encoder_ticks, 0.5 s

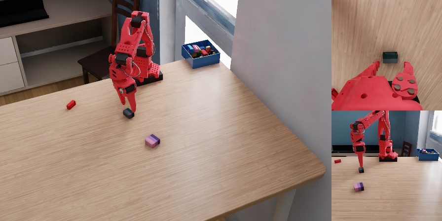R joints 43 1 24 66 62, -123 -141 42, 1 0 -100, 28 -96 0, 43. Camera -429 -1102 857, 32 70 -64, 91 -41 0
2533,2059,2316,2797,2748,43

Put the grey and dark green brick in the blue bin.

2537,2125,2345,2708,2758,44
